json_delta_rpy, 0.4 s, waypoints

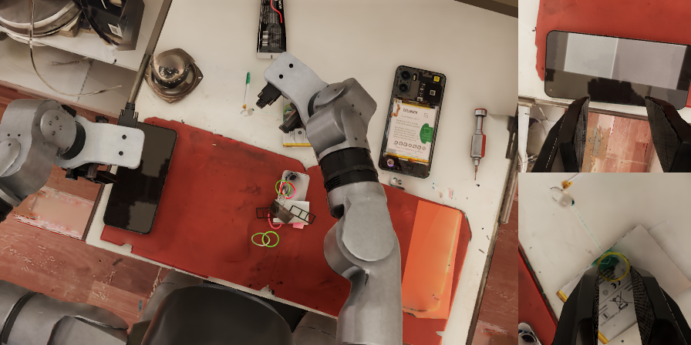R 370 20 22, 13 37 -92, 91 -40 -3, 21. L 215 225 72, 5 -34 -94, -99 -17 1, 40. Camera 101 -11 932, 18 6 -98, 30 -95 0

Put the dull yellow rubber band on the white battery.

{"right": {"position": {"x": 1.2, "y": -4.4, "z": -1.6}, "rotation": {"roll": -1.6, "pitch": -0.3, "yaw": 0.2}, "grip": 0.13}, "left": {"grip": 0.48}}
